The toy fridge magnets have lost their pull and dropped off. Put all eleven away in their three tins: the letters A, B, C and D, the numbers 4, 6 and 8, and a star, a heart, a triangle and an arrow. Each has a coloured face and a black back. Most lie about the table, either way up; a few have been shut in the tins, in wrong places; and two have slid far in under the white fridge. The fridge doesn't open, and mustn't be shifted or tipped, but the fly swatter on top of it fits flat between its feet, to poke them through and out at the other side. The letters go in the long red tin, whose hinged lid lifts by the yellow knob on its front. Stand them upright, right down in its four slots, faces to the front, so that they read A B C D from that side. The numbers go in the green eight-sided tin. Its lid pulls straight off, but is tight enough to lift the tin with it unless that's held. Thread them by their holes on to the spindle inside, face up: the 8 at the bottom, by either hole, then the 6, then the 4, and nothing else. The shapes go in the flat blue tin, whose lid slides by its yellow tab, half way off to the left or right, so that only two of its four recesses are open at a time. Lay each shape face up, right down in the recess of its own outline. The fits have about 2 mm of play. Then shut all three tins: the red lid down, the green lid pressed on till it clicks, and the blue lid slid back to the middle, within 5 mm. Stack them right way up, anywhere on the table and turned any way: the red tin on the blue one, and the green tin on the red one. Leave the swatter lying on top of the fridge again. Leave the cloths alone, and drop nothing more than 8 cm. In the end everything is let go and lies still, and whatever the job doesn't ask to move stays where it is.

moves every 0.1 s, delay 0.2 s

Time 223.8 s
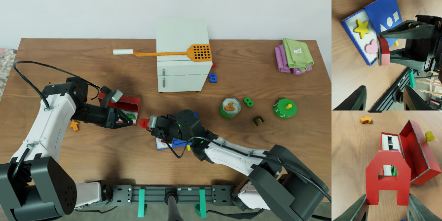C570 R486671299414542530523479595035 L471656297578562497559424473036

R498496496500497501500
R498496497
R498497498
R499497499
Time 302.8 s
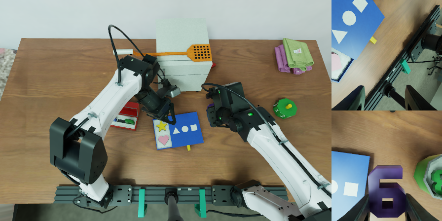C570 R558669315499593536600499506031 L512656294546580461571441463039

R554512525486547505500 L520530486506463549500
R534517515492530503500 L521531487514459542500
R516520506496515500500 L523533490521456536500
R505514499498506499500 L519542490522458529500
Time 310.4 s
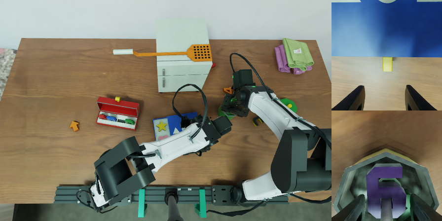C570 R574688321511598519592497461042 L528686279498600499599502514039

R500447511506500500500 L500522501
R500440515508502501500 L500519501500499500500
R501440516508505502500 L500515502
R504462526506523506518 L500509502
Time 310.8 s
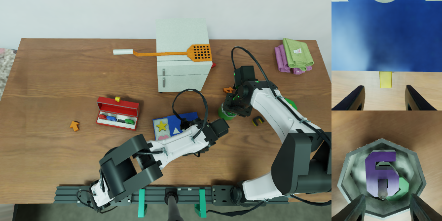C570 R574680319511599513592495461042 L528693279498600499599502514039

R508482536505541510518 L500505502
R511503544501554512509 L500503501
R515515542497561514500 L500502501
R515515544497563512500 L500502501
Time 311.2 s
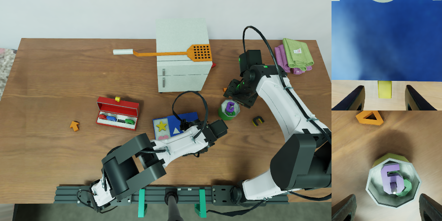C570 R575675330509599510573500431059 L528695279498600499599502514039

R515512546498564511500 L499502501
R514512545499559508500 L499502501
R514515540498554507500
R510515527500534505500
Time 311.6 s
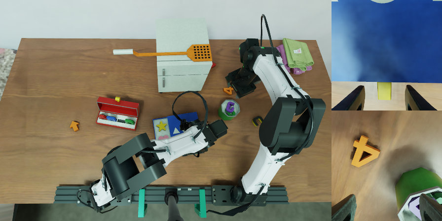C570 R578682342504600499528498404059 L528695279498600499599502514039

R508514515501517503500
R506504508502507502500
R505497507503504501500
R506495507503503501500
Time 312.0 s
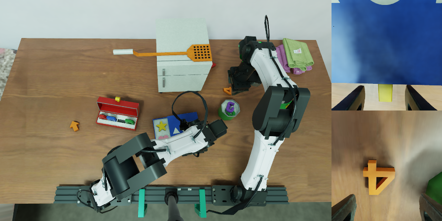C570 R579689346501600494503494400059 L528696279498600499599502515039

R506494506503502501500
R506495506503502501500
R506494506503502501500
R505494505503502501500
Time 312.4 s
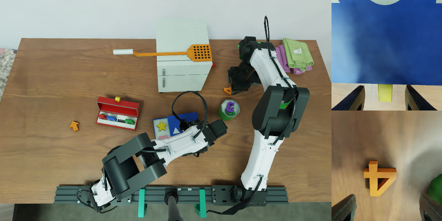C570 R580689347501600495502495400059 L528696279498600499599502515039

R503495504
R501496503
R500496502
R500497502
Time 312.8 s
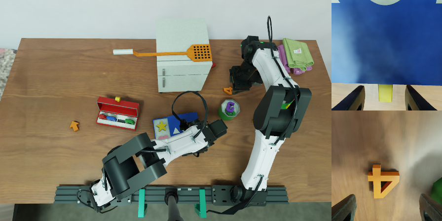C570 R581689347500600496501496400059 L528696279498600499599502515039

R500497501
R501497501
R500497500
R500498500
R500498500
R500498499
R500498499
R500498499
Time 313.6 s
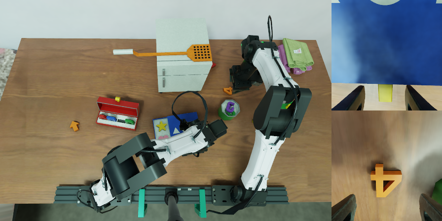C570 R581688348500600497500497400059 L528696279498600499599502515039

R500498499
R500498499
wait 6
R500502499
R500502499
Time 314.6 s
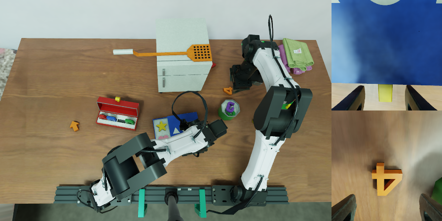C570 R581688348500600498500498400059 L528696279498600499599502515039

L500500500501500500467
L500500500501500500467
L500499500500500500486
L500499500500500500495
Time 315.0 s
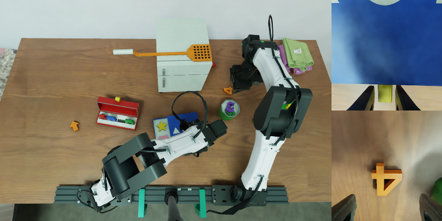C570 R581688348500600498500498400059 L528696279498600499599502515012

L500499500501500500495
L500499500500500500495
L499499500
L498499500
L492499499
L485499498
L476499497
L471499496
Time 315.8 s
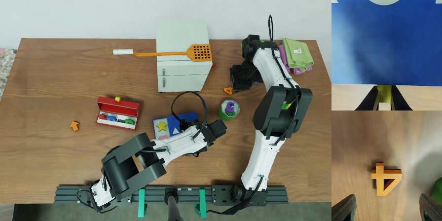C570 R581688348500600498500498400059 L526696279499600499599502515012

L469499495
L468499495
L468499495
L468499495
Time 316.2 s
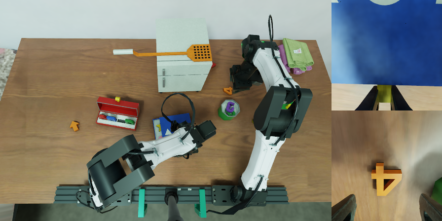C570 R581688348500600498500498400059 L517696278499600499599502515012

L468499495
L468499495
L468498495
L468498495500502500490
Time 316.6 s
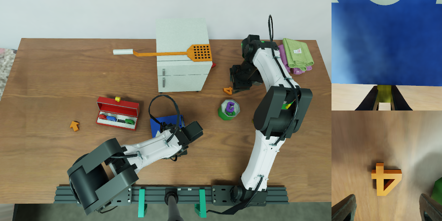C570 R581688348500600498500498400059 L505696276499600499599502515012

L472498496500501500490
L477498497
L487498499
L494498500
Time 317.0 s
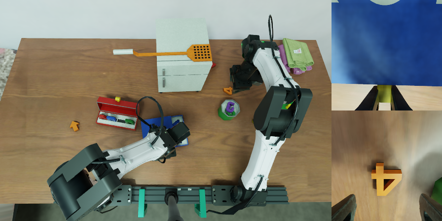C570 R581688348500600498500498400059 L497696275499600499599501515012

L498498500
L498498500
L497498500
L499498501
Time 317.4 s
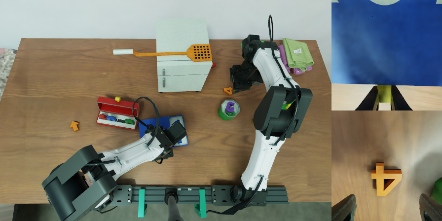C570 R581688348500600498500498400059 L496696274499600499599501515012

L500498501
L501498501
L501498501
L501498501
L501498501
L501498501
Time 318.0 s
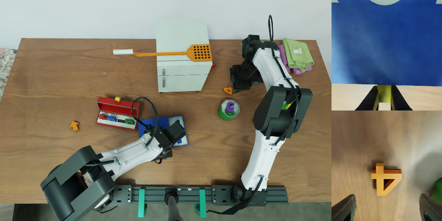C570 R581688348500600498500498400059 L495696274499600499599501515012

L501498501
L501498501
hold
L501499500
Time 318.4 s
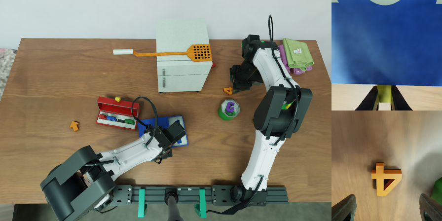C570 R581688348500600498500498400059 L495695274499600499599501515013

L501499500
L501499500
hold
L502499501
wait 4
L501499501501499499516
L501499501501499499516
L500500500500499500513
L498504498
L497505498
L498505499
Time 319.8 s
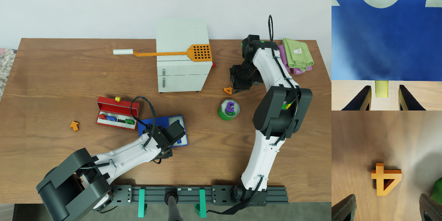C570 R581688348500600498500498400059 L496694275501600500599499515027

L499503500499500501500
L501501501500500500500
L501490501
L501480500
L507468506502500499500
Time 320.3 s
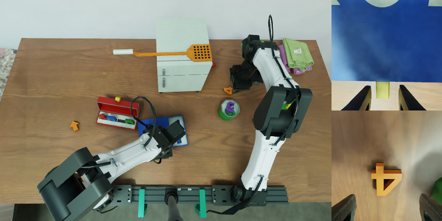C570 R581688348500600498500498400059 L494694274498600498599502515027

L516457514504500497500
L536458534508499497500
L550462549510499498500
L552472550510499499500
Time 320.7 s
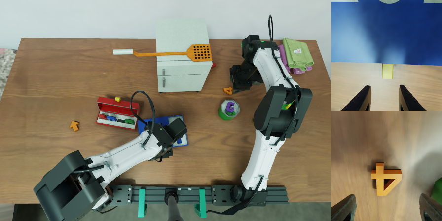C570 R581688348500600498500498400059 L500682279498600500599502515027

L543480541507500500500
L525488523505500500500
L514493512504500500500
L505497504
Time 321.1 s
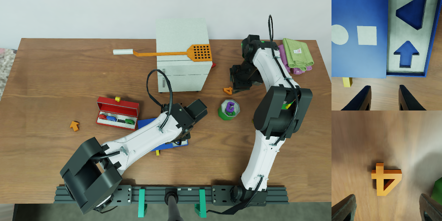C570 R581688348500600498500498400059 L512676291499600507599500516027

L505498503
L505498502
L505498502
L504498501
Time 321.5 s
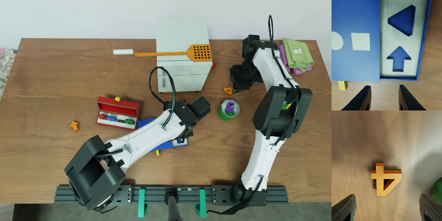C570 R581688348500600498500498400059 L512676292498600508599500516027

L502499501
hold
hold
hold
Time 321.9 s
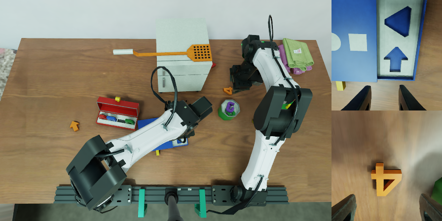C570 R581688348500600498500498400059 L513676292498600509599500516027

hold
R500510499499501500500
R500520498498502500500
R500527498
R500528498
R500520501
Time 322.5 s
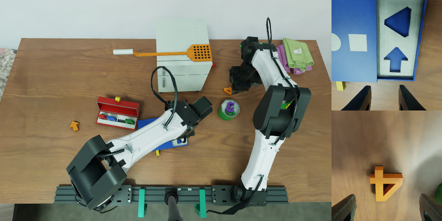C570 R581693348500600496500496400059 L513676292498600509599500516027

R500512503502501500500
R500505503
hold
R500497502
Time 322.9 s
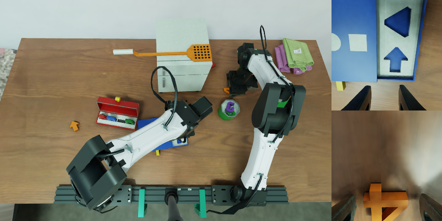C570 R581700348500600496499496400059 L513676292498600509599500516027

R500497502
R500497502
R500497502
R500497502
R500497502
R500497502501500500471 L484501501499500500512
R500497502501501500471 L467502502498499500512
R500495503502501500486 L442503502498498500506
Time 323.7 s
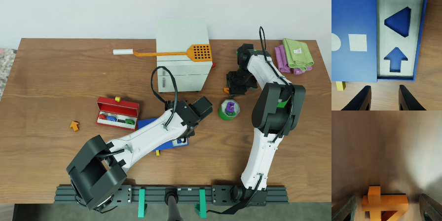C570 R581700348500600496499496400044 L513676292498600509599500516033

R500493505502500499493 L426501505498497498500
R500485504502500499493 L422499505498497497500
R501476504502500500493 L423501503498499497500
R500463506503499499490 L425504501498500497500
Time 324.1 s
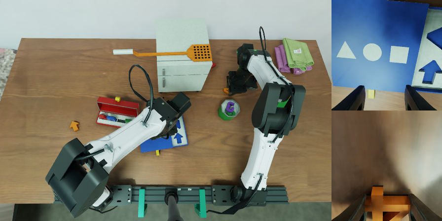C570 R581699347500600495499495400038 L488677295496600506597503526039

R500451510505499499490 L425504501498501497500
R497444499506491499504 L426504501498501497500
R493440487507484500500 L426505501498502497500
R488438465507474500490 L427505501498502497500
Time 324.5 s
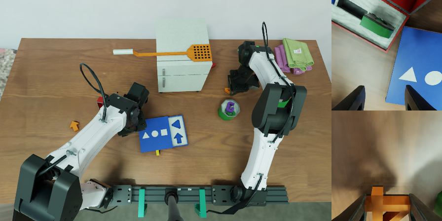C570 R581693346499600492499492400038 L465677298496600503594502534039

R485443448507467500490 L427505502498502496500
R483458446506466500504 L428506502499502496500
R483472451506468500500 L429507503499502496500
R487491471504479500490 L429504508500501497500
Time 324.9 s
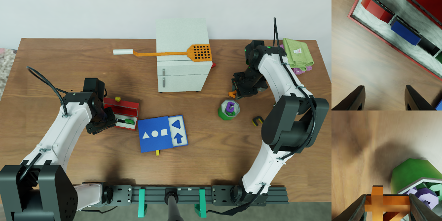C570 R578677327500600496525496403038 L435679298498600499590503543039

R492503487503488500490 L428502511501500497500
R494503499503494500504 L435505510501500497500
R494497500502495500500 L443509507501500497500
R494493502503495500500 L467514504501501497500
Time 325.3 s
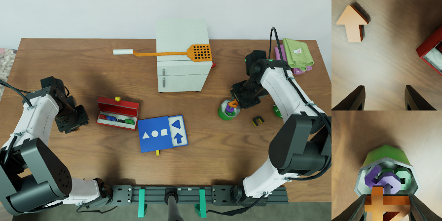C570 R577679322500600497535497406038 L410681302499600497587502549039

R494492502503495500490 L486517502502501498500
R494492502503496500490 L498511502502501498500
R494492502503496500504 L502506499
R495492502503496500500 L504506497500501497500
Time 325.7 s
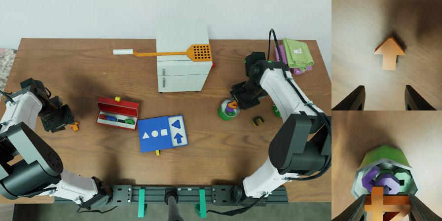C570 R576679322500600497536497407038 L403684303499600498586502550039

R497493501502497500500 L504505497501501497500
R499495501502499500490 L504505497501501497500
R499498501 L504505497501501497500
R500499500500500500504 L504505496
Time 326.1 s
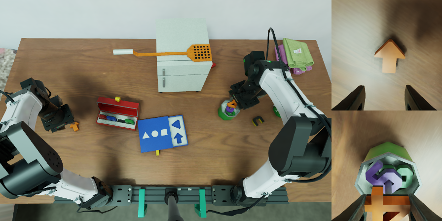C570 R575677322500600499538499408038 L403685303499600498587502550039

L504503496
L502502498
R500500500500500500490
hold
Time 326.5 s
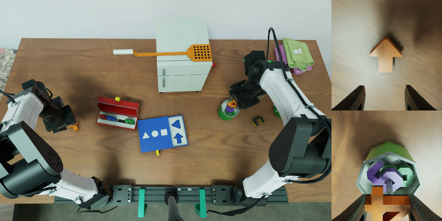C570 R575677322500600500538500408038 L405686303502600498587500549039

R500500500500500500504
hold
hold
R500500500500500500490
